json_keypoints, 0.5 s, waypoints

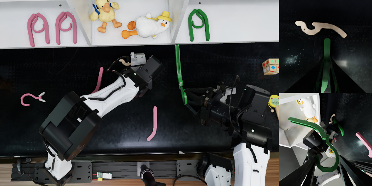R 224 -169 198, 53 73 -44, -56 -10 -83, 46. L 349 -16 17, 44 2 -90, 2 -100 -2, 11. Camera 67 -9 891, 24 -2 -97, -2 -100 1
{"right": {"points": [160.7, -256.7, 250.5, 242.1, -166.1, 224.9, 205.4, -172.7, 170.3]}, "left": {"points": [296.5, -18.5, 124.8, 349.0, -31.3, 16.6, 348.4, -0.4, 17.0]}}

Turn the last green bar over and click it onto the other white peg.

{"right": {"points": [159.5, -255.9, 249.5, 228.8, -167.8, 205.4, 217.5, -169.8, 188.4]}, "left": {"points": [302.0, -7.1, 163.5, 345.8, -19.1, 52.0, 343.9, 0.8, 50.9]}}
